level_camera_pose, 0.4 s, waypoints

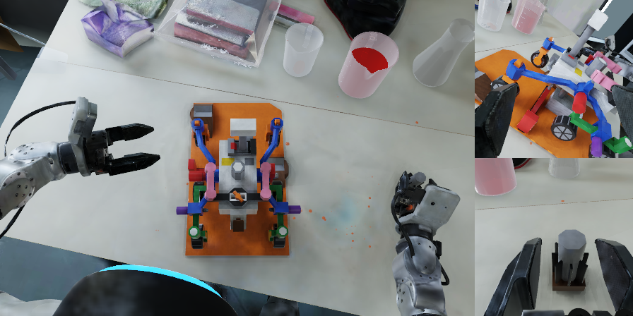R 339 630 209, 32 25 92, 95 0 -33, 41. L -144 527 239, 95 15 27, 31 -46 -83, 73. Camera 682, 0 93 37, 100 0 0
R585657302532525592595500467041 L464632310595515527531454417073

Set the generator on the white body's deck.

R585657302532525592595500467006 L464632310595515527531454417074
